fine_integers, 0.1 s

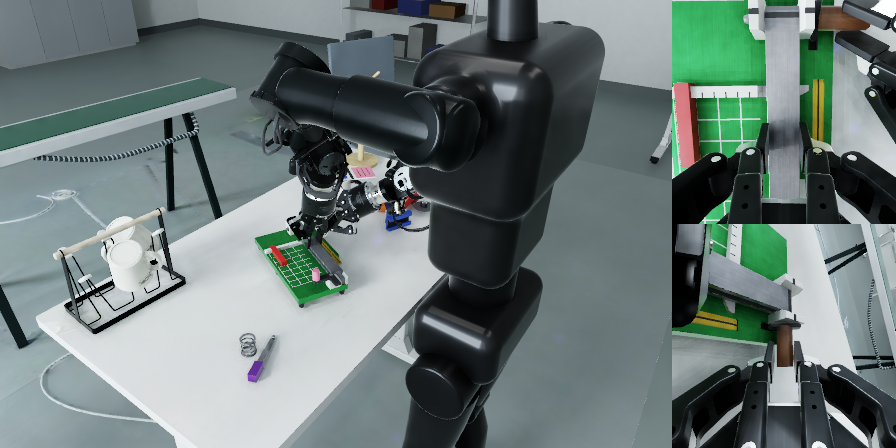R 424 -66 49, 78 28 -56, 62 -33 71, 22. L 372 25 56, 26 -13 -96, -46 -89 0, 27. Camera -257 801 704, 50 -69 -52, -81 -59 0
42386,-6605,4928,19608,15931,12702,2165,37160,2486,5608,29542,-7221,4349,2681

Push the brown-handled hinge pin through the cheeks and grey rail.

42300,-6747,4968,19575,15934,12714,2052,37154,2492,5606,29540,-7223,4355,2665
